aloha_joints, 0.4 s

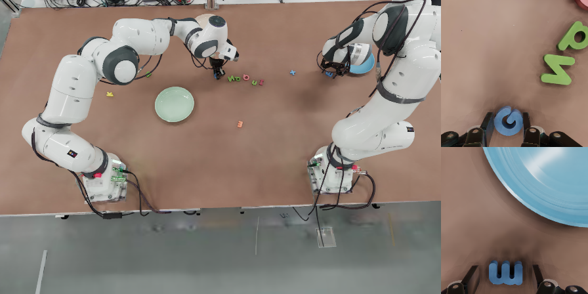R joints -4 21 -6 -139 5 161 20, 482 -616 8, 1 -1 -100, -57 -82 0, 59. L joints -33 55 -21 -76 21 127 6, 492 -10 13, 0 0 -100, -90 -43 0, 32. Camera -279 -1 1122, 31 -1 -95, -3 -100 0
[-0.580, 0.969, -0.360, -1.330, 0.363, 2.221, 0.109, 0.38, -0.067, 0.374, -0.110, -2.419, 0.096, 2.810, 0.355, 0.71]

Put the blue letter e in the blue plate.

[-0.580, 0.969, -0.360, -1.330, 0.363, 2.222, 0.110, 0.00, -0.055, 0.375, -0.122, -2.419, 0.107, 2.807, 0.346, 0.71]
